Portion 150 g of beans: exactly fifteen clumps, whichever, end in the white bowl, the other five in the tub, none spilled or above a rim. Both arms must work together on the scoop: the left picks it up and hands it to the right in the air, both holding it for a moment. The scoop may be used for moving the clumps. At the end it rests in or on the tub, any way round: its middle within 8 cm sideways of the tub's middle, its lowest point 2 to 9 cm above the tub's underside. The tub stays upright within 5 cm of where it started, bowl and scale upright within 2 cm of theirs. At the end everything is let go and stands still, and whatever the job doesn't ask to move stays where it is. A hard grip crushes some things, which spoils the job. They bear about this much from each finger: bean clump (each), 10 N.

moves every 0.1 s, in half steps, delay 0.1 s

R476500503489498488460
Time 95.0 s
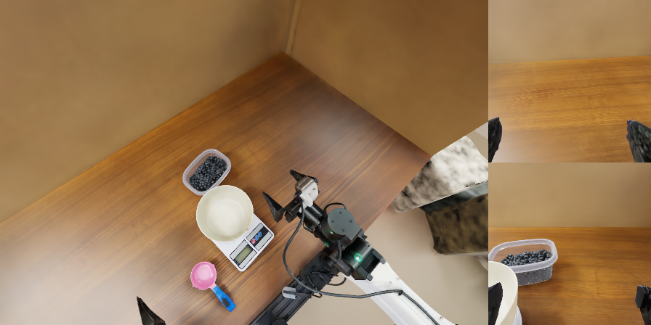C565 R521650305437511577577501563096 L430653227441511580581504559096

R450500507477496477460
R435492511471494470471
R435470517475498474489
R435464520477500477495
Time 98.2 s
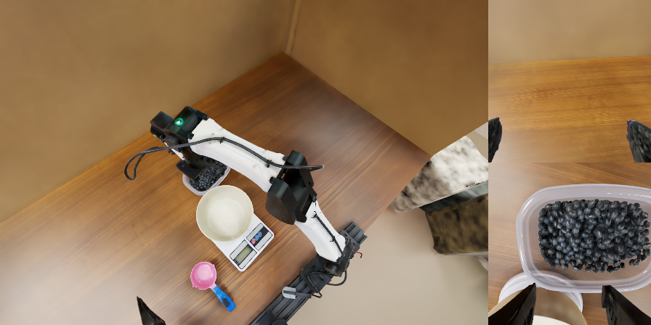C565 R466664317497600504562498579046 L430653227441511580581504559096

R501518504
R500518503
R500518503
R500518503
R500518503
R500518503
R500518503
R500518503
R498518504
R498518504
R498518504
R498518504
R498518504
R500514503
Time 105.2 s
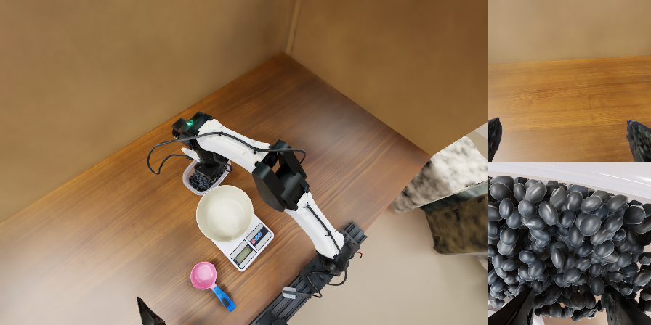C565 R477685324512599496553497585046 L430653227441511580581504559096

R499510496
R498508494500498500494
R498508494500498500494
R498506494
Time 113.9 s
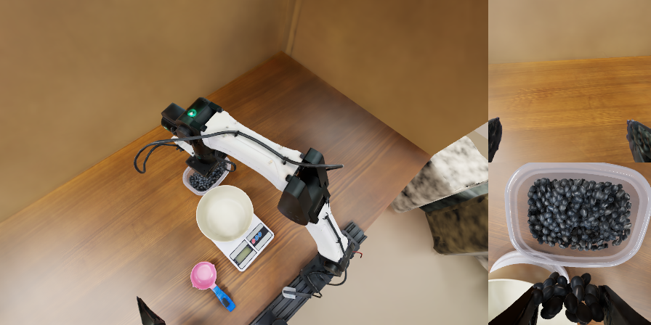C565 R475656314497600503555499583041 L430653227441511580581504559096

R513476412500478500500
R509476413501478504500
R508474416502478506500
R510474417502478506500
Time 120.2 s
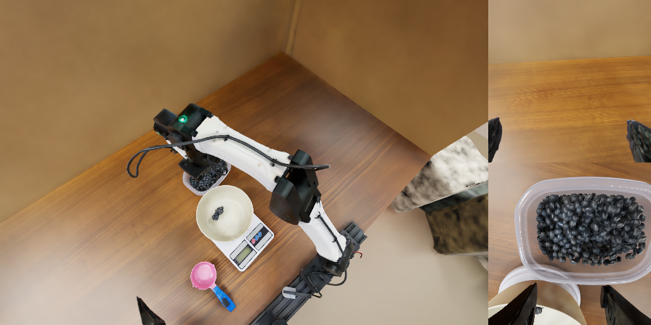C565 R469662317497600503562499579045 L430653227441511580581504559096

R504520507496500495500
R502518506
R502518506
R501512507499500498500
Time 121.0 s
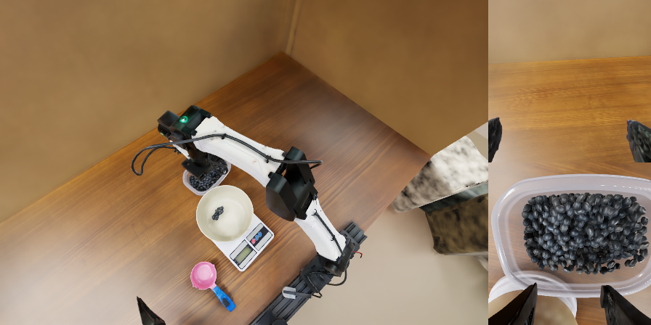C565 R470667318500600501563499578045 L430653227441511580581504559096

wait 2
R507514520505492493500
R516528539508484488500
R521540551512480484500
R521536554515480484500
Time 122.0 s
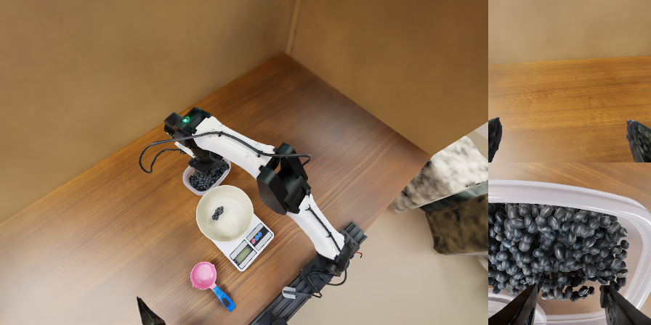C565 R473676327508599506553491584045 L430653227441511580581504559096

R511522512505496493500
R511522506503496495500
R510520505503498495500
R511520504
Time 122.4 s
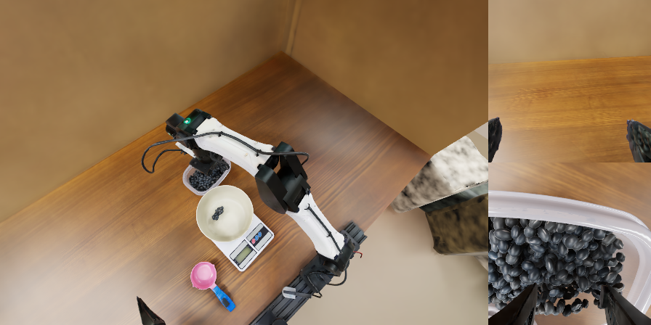C565 R473679328508599507552489585045 L430653227441511580581504559096

R510520505
R510522505
R510518505
R508512503
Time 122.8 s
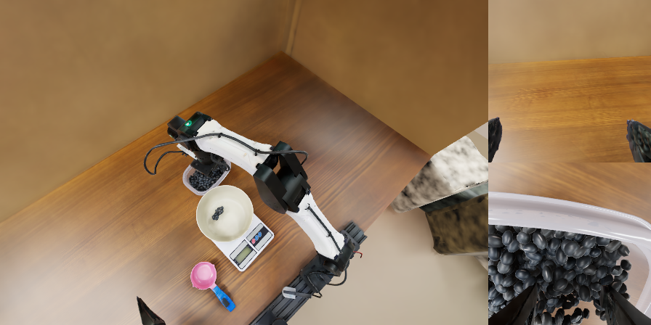C565 R473682328509599507552489585045 L430653227441511580581504559096

R508508503
R507506502
R507506502
R507506502
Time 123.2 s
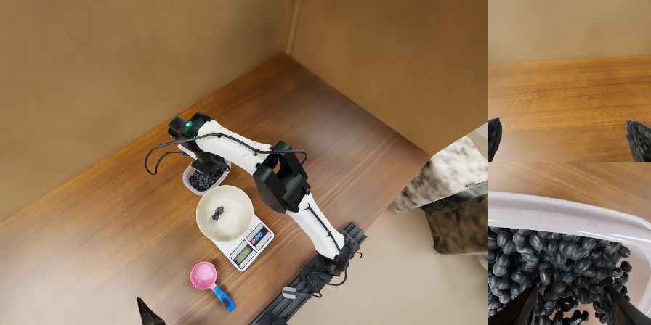C565 R474682329509599508552489585045 L430653227441511580581504559096

R506506500
R506504500
R504502502
R504502502
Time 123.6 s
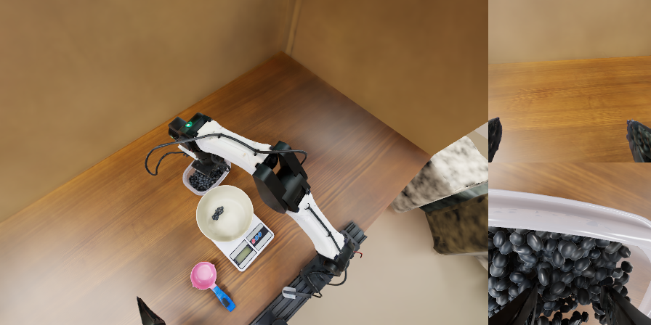C565 R474683329510599508552488585045 L430653227441511580581504559096

R504502502
R504502502
hold
hold
R504502502
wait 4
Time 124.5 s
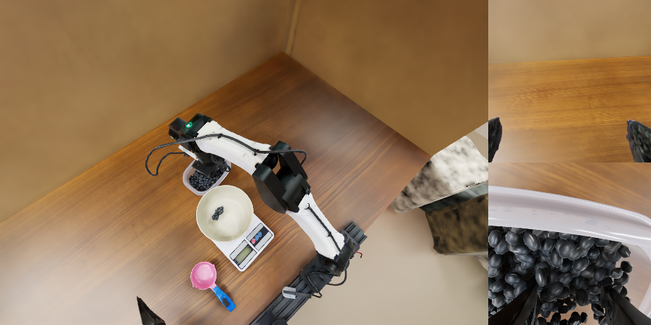C565 R474683329511599508552487585045 L430653227441511580581504559096

hold
R500504500
R500510500
R502514499
R500514497
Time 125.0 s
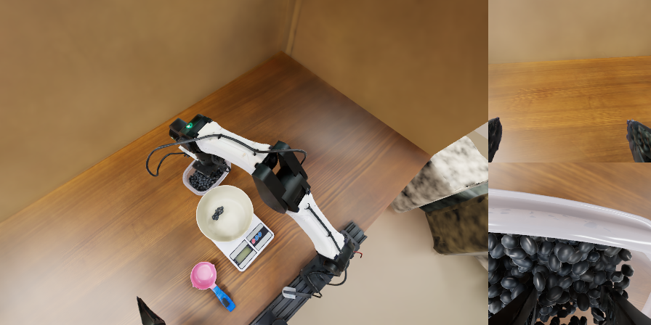C565 R474685329511599509552487585045 L430653227441511580581504559096

R500512497
R497508497
R497506497
R497504497498500501495
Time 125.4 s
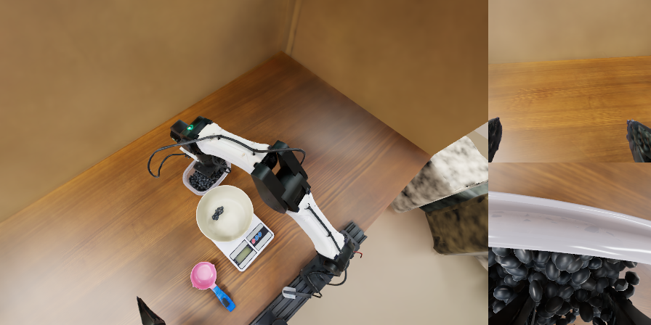C565 R475686329511599509552487585045 L430653227441511580581504559096

R499504496498498501495
R499504496
R499500496
R499498496
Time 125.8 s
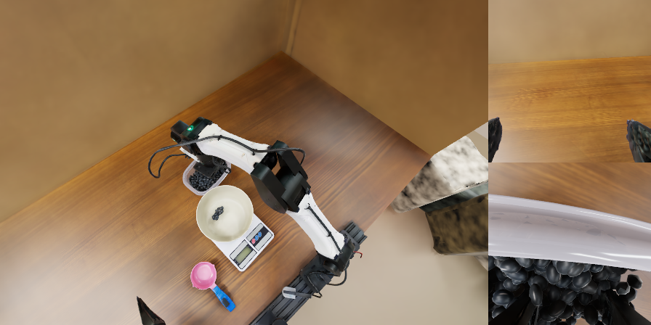C565 R475687329511599509551487585041 L430653227441511580581504559096

R499498496
R499498496
R499498496
R499498496
R499498496
R499498496
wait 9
R500496500500500500505
R500498500500500500505
R500498500500502500496
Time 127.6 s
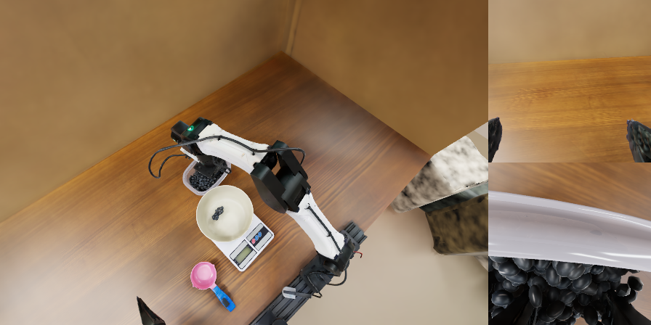C565 R475687329511599509551487585045 L430653227441511580581504559096

R500498500500502500494
R500496500
R500496503
R500496503
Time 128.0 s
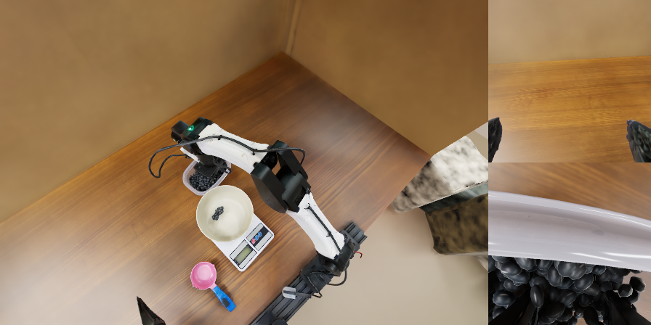C565 R475687329510599508552488585041 L430653227441511580581504559096

R498496504
R498496504
R498496504
R498496504
R498496504
R498496504
R498496504
R498496504
R498496504
R497496503
R497496503
R498496504
R498496504
R498496504
R498496504
R497496503
R497496503
R498496504
R498496504
R498496504
R497496503
R497496503
R497496503
R498496504
R496464501
R493430498
R486408499501506510500
R482404497502510517500
R489406488496518525500
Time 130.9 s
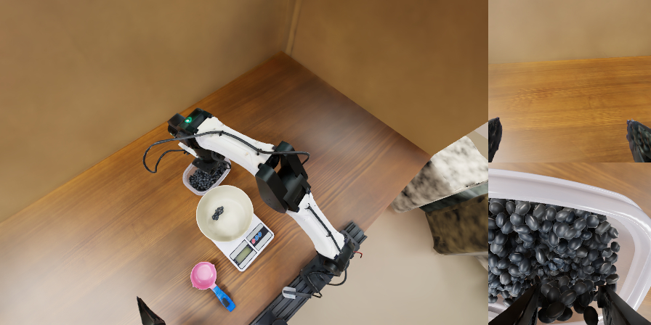C565 R476677328512599506553488584041 L430653227441511580581504559096

R491394484492524533500
R488410486495518531500
R489436496499512523500
R489464499499506514500
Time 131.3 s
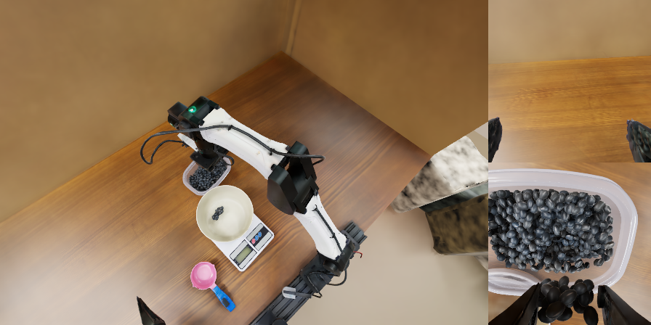C565 R475666325502600502561497579041 L430653227441511580581504559096

R492480499499504508500
R493480501501502507500
R494482502501502507500
R493482504502502509500
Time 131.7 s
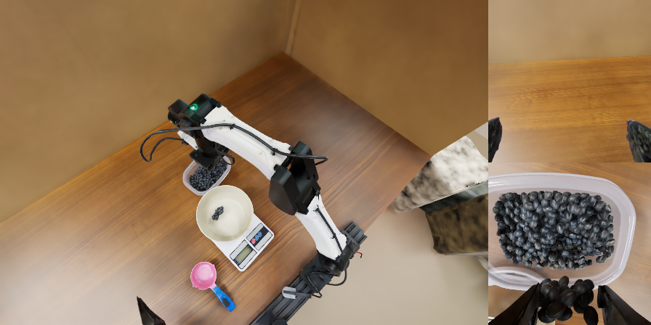C565 R475665325501600501562499579041 L430653227441511580581504559096

R493482504502502509500
R497482503502502506500
R497482503502502506500
R497482503502500506500
R495482504502500506500
R495482504502500506500
R495482504502500506500
R494482505504500507500
R494482505504500507500
R495482504502500506500
R497482503502500506500
R495482504502500506500
R495482504502500506500
R494482505504500507500
R494482505504500507500
R495482504502500506500
R497482503502500506500
R495482504502500506500
R498464483504494507500
R500444463505490509500
R505432445505484509500
R503430431505480509500
R505450418502478506500
R507470414500478503500
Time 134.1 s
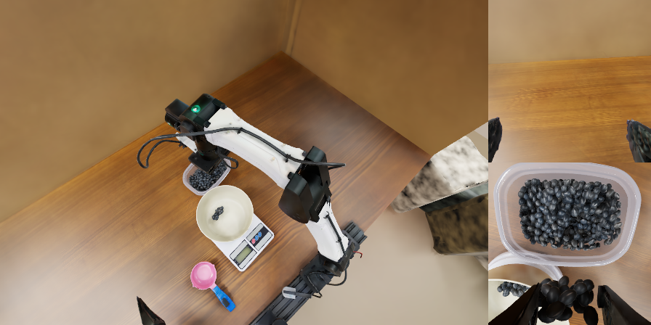C565 R476657317498600503558499582041 L430653227441511580581504559096

R510482411500480503500
R506484413501480504500
R504482414501480504500
R503482415501480504500
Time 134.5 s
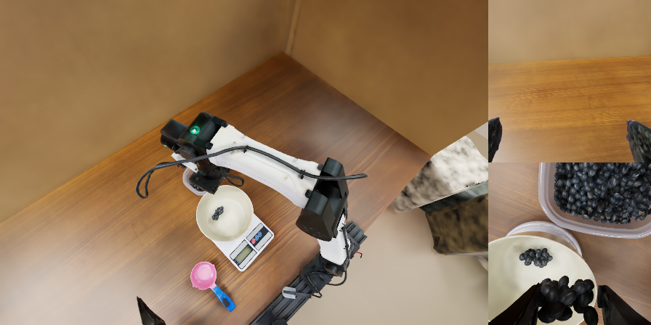C565 R479654301499600502547498588041 L430653227441511580581504559096

R504484417500482506500
R504486417500484506500
R505490421500486506500
R504496425500486506500
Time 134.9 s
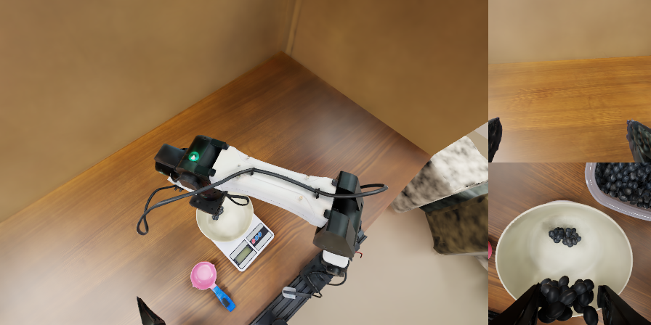C565 R480653289499600502538499592041 L430653227441511580581504559096

R503520449500492503500
R503540470
R505560490499502498500
R507570499497504497500
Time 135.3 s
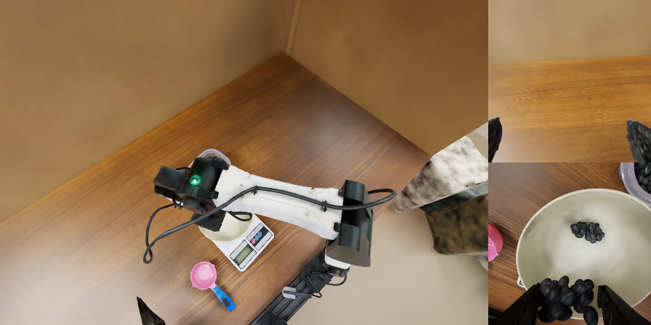C565 R480659282499600502534499594041 L430653227441511580581504559096

R504546502
R507546505497504497500
R502550506
R505558506496504495500
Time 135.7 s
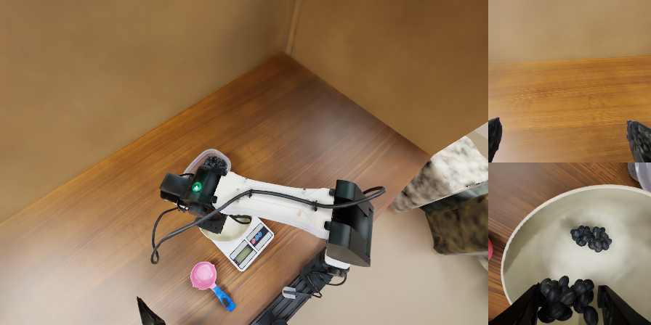C565 R480666282498600502535499594041 L430653227441511580581504559096

R507544505498504494500
R504542505498502494500
R504542505496502495500
R505544506498502494500
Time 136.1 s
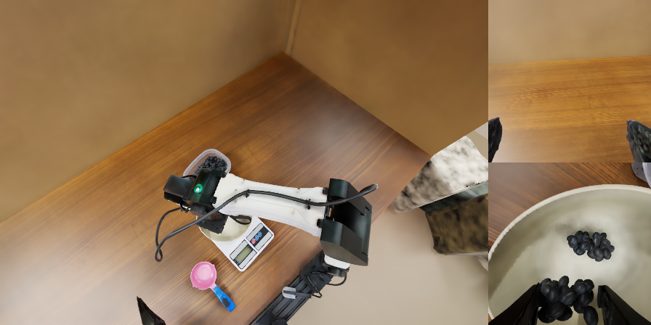C565 R480670283499600502536499593041 L430653227441511580581504559096

R507542505498502494500
R505540503496502495500
R505538503496502495500
R505538503498502494500
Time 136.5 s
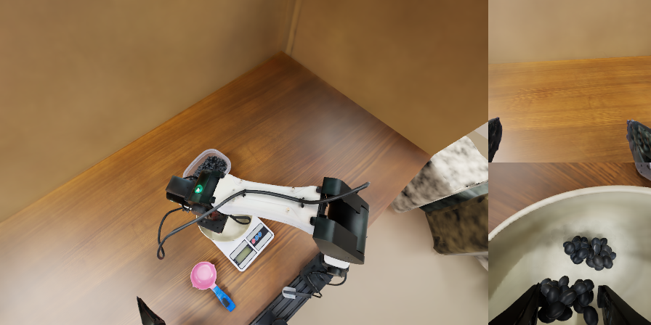C565 R481673284500600502537498593041 L430653227441511580581504559096

R504536502498502494500
R506530500
R506526500
R504522502
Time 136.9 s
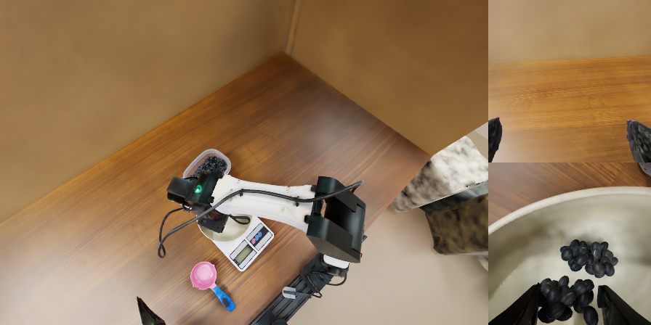C565 R481676284501600501537498593040 L430653227441511580581504559096

R504520502
R504520502
R504520502
R504520502
R504520502
R504518499
R503510500
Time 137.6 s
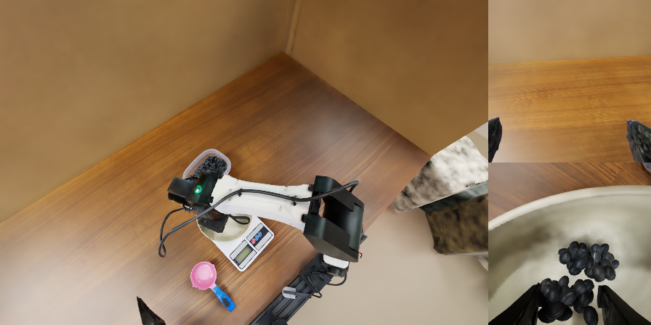C565 R481678284502600501538498593040 L430653227441511580581504559096

R500504500
hold
hold
R500502500498500501505
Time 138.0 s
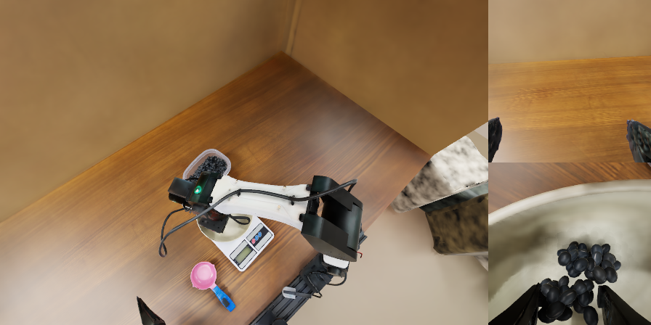C565 R481678284503600501538498593040 L430653227441511580581504559096

R500502500498500501505
hold
hold
hold
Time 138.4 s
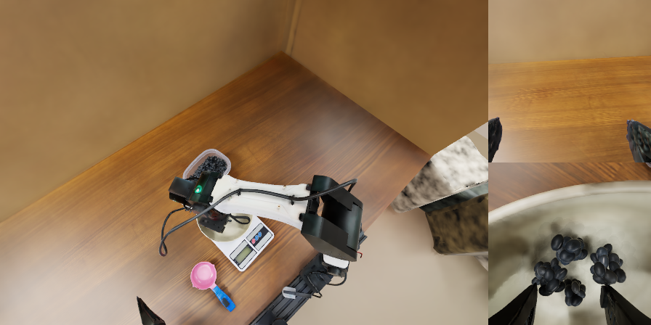C565 R482678285502600501538498592045 L430653227441511580581504559096

hold
R499458498
R499416498
R488376505
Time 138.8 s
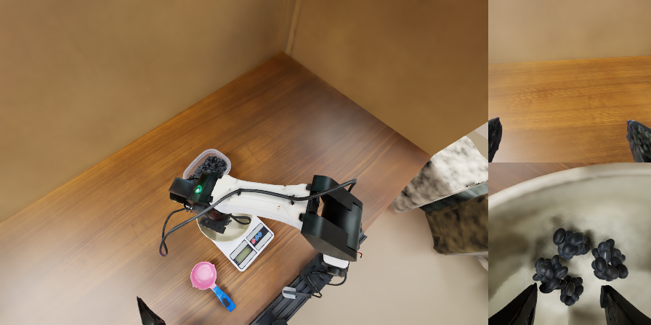C565 R483677284505600499538499592045 L430653227441511580581504559096

R475356511505500512500
R471374525506504516500
R468400539506508516500
R467438556506514513500
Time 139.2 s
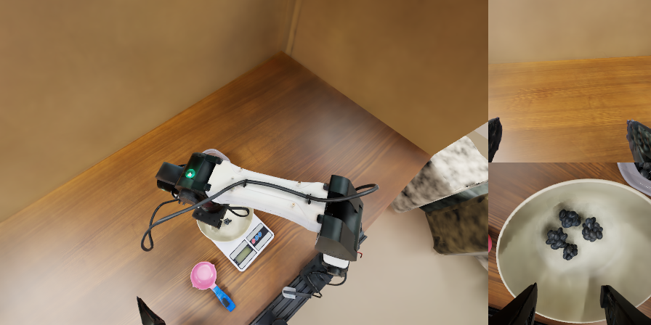C565 R481656287503600500540499592045 L430653227441511580581504559096

R463470564505518512500
R466490570504520507500
R467490572504520507500
R464486571504520507500
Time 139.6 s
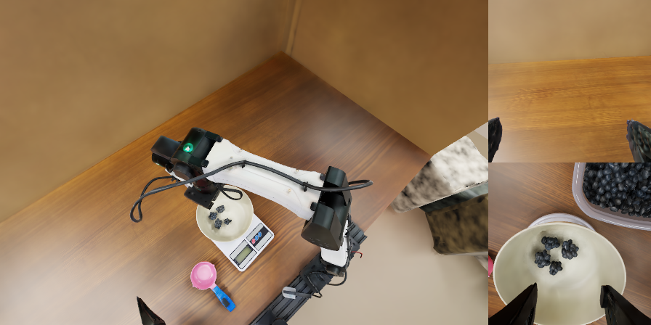C565 R475654298498600502549500587045 L430653227441511580581504559096

R464484571505522509500
R469494567504520507500
R474504565502518506500
R487520552500512500500
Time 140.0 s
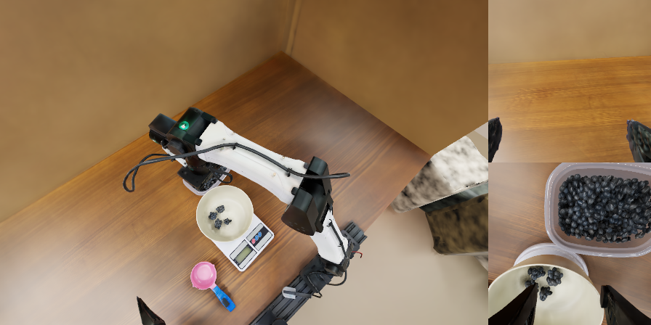C565 R470654310495600504558500581045 L430653227441511580581504559096

R493528538497508497500
R497528527
R497522521499502498500
R498516515
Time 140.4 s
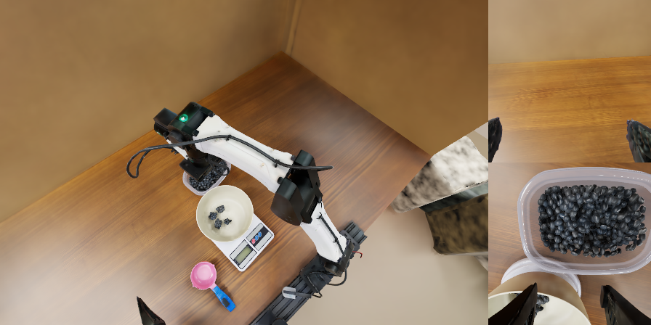C565 R470660316498600502562500578045 L430653227441511580581504559096

R496516514
R498518510499500498500
R502522509
R502524509498498494500
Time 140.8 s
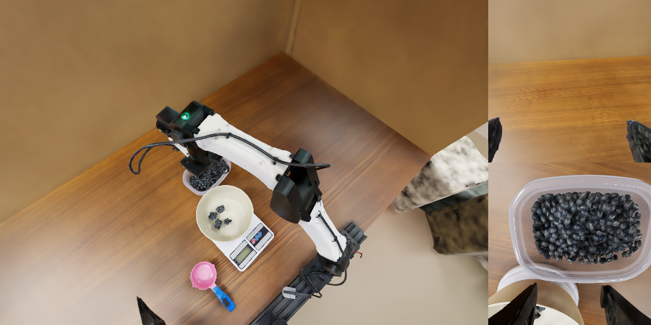C565 R470662318498600502563500578045 L430653227441511580581504559096

R502522509
R501518507
R500510506
R500506503
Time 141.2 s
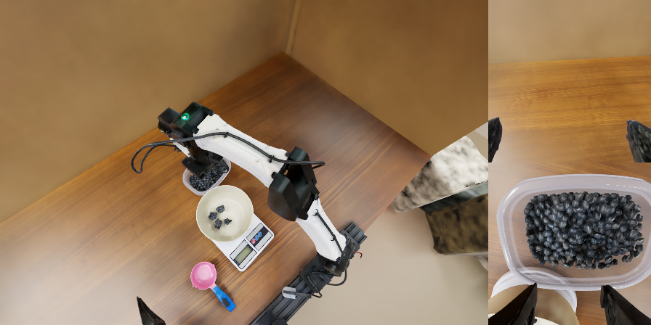C565 R470665319499600501563500578045 L430653227441511580581504559096

R501506502
R501506502
R501506502
R501506502
R501506502
R501506502
R501506502
hold
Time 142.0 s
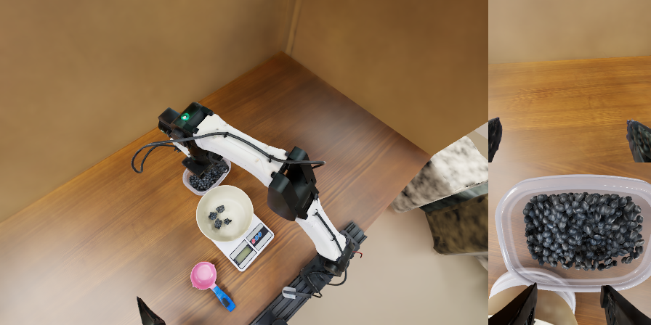C565 R470665319499600501562500578045 L430653227441511580581504559096

hold
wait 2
R499526490489500496500
R497546481481500493500
R496548480479500492500
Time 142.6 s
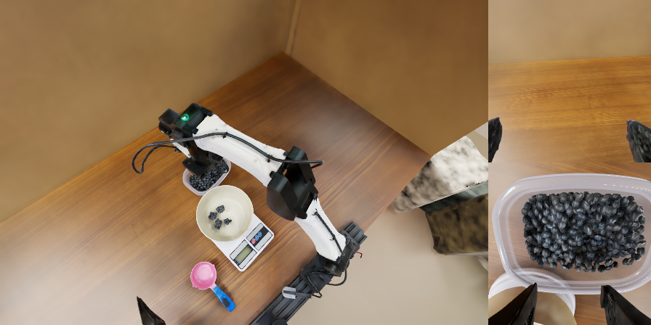C565 R470669318501600498562501578045 L430653227441511580581504559096

R494540484483500496500
R491520489491500502500
R490510495494500505500
R495510494494500502500
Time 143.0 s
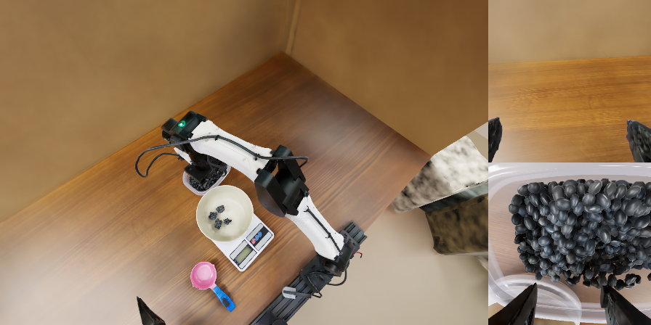C565 R470677316505599491562504578045 L430653227441511580581504559096

R498514494
R499518496
R500518497
R500518497
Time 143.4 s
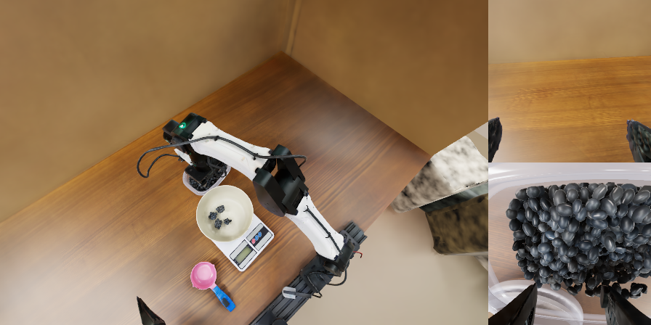C565 R470679316505599489562505578045 L430653227441511580581504559096

R500516497
R500516497496500498500
R499510496
R497504497
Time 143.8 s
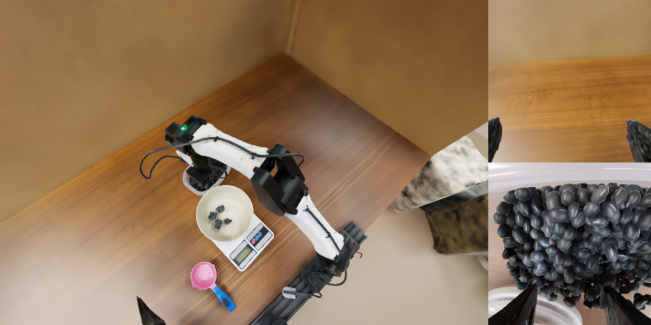C565 R471683316506599488562505578045 L430653227441511580581504559096

R496496498
R496494498
R496494498
R496494498
R496494498
R496494498
R494494500
R494494500
R496494501
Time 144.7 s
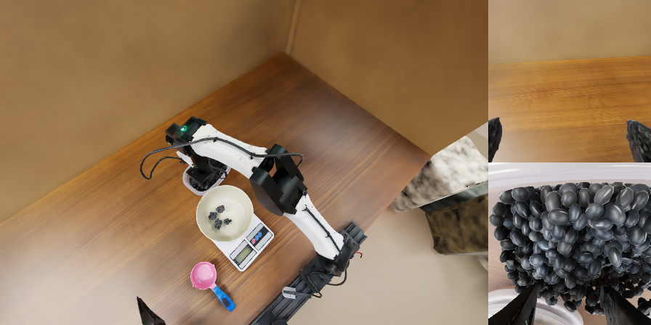C565 R471683316506599488562506578045 L430653227441511580581504559096

R496494501
R496494501
R496494501
R496494501
R496494501
R497496500
hold
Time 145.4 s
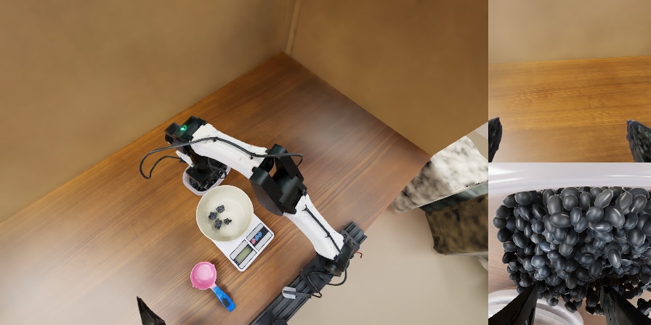C565 R470682316505599488562506578045 L430653227441511580581504559096

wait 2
R499504498
R499510498
R500512500
R503516497
R503522497
R505528496
R508526493
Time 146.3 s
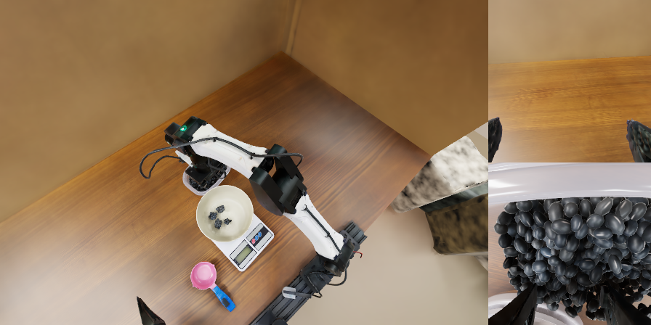C565 R469684317504599489562506578045 L430653227441511580581504559096

R510522494
R509520495
R509518495497500497494
R508516493497500497494
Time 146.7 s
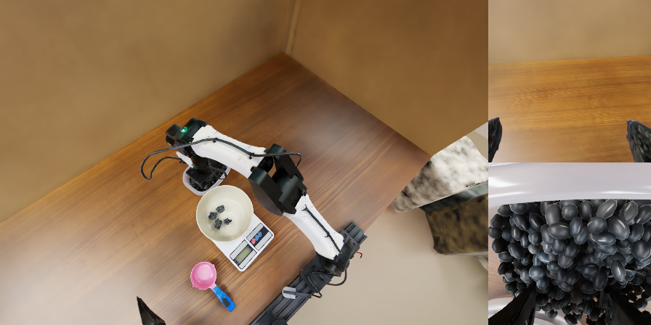C565 R470685317504599488562506578042 L430653227441511580581504559096

R508514493
R506514495
R506514495
R506514495
R506514495
R506514495
R506512495
R507512496
R507512496
R506512495
R507512496
R507512496
R506512495
R506512495
R506512495
R507512496
R506512495
R506512495
R506512495
R507512496
R507512496
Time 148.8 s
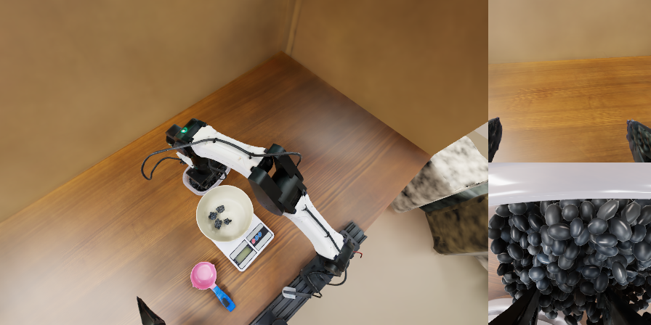C565 R470685316505599488562507578040 L430653227441511580581504559096

R507510496
R506510498
R506508498
R506508498
R506508498
R506508498
R506508498
R506508498
R506508498
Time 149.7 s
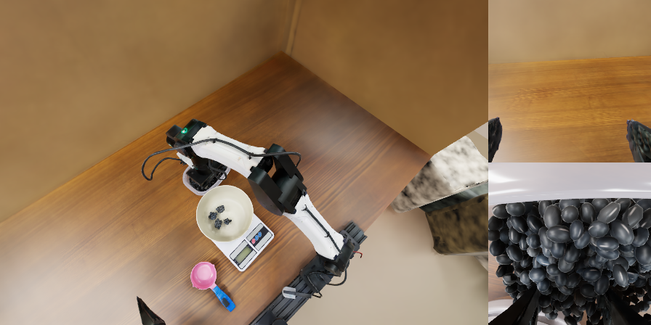C565 R470686316505599488562507578040 L430653227441511580581504559096

R506506498
R506506498
R506504498500500497505
R504504499499500498505
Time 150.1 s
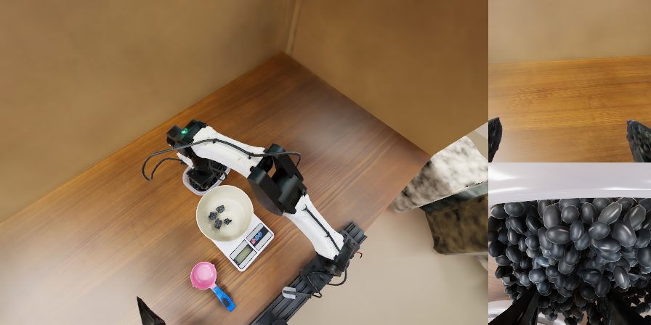C565 R470686316505599487562507578042 L430653227441511580581504559096

R502502499500500500496
R499500498500500500494
hold
R499498498
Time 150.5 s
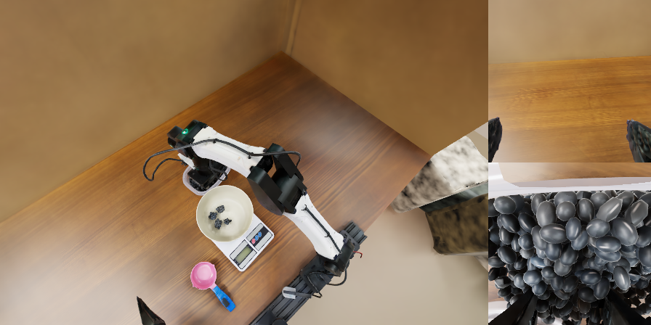C565 R471687316506599487563507578040 L430653227441511580581504559096

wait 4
R497468503503500503500
R497438508504500505500
R493408514511500509500
R484390524517500517500
R490376528527500519500
